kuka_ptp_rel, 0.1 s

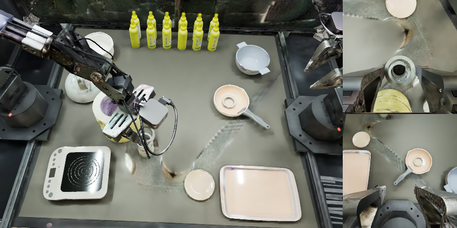R joints 2 -62 40 -2 82 1, -3 -323 267, -2 51 -86, 100 4 0, 43. L joints -14 -1 23 -10 46 24, -111 69 143, -22 -36 -91, -87 49 1, 45. Camera -368 2 730, 48 0 -88, 4 -100 2

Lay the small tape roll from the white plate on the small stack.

R: GRIP(43.7)
L: PTP_REL {A1 0.03, A2 0.15, A3 0.25, A4 -0.10, A5 -0.34, A6 0.15}
L: GRIP(34.2)
